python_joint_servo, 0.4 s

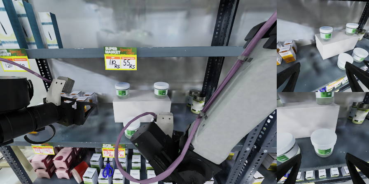R joints 68 104 32 26 66 45, 261 -75 73, 95 -8 -29, -9 -100 -2, 89. L joints -25 26 12 3 -5 0, 252 208 201, 92 -34 -19, -35 -94 -1, 89. Camera -80 -4 377, 93 4 -37, 3 -100 -1
right.servo_j([1.190, 1.814, 0.562, 0.448, 1.152, 0.778])
right.gripper.move(0.089)
left.servo_j([-0.437, 0.454, 0.209, 0.051, -0.080, -0.005])
left.gripper.move(0.089)

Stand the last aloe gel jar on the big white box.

right.servo_j([1.190, 1.815, 0.562, 0.417, 1.157, 0.783])
left.servo_j([-0.436, 0.453, 0.206, 0.036, -0.075, -0.014])
left.gripper.move(0.090)
